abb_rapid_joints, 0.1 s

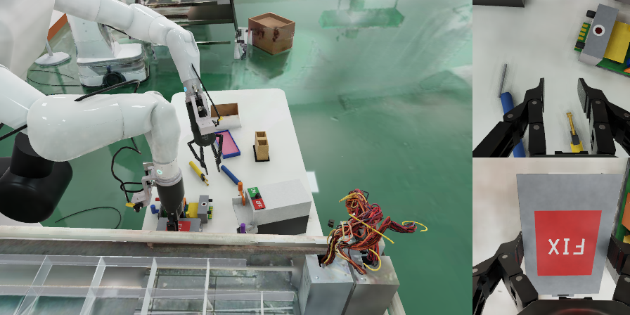R joints 100 -69 -89 63 -102 -76 -48, 404 -166 47, -1 4 -100, -3 100 4, 81. L joints -85 63 63 -72 101 57 -48, 482 51 103, 24 -49 -84, -92 -38 -4, 36. Camera 623 -801 876, -5 77 -64, 100 6 -1
T_ROB_R: MoveAbsJ [99.8,-69.4,-89.4,62.8,-102.2,-76.4,-47.5], vmax, fine, tool0;
T_ROB_R: g_MoveTo 80.6;
T_ROB_L: MoveAbsJ [-85.5,63.1,63.4,-71.5,100.7,57.3,-47.7], vmax, fine, tool0;
T_ROB_L: g_MoveTo 35.9;

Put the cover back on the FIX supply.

T_ROB_R: MoveAbsJ [103.6,-69.1,-88.7,67.6,-100.5,-80.5,-43.9], vmax, fine, tool0;
T_ROB_R: g_MoveTo 67.6;
T_ROB_L: g_MoveTo 36.0;
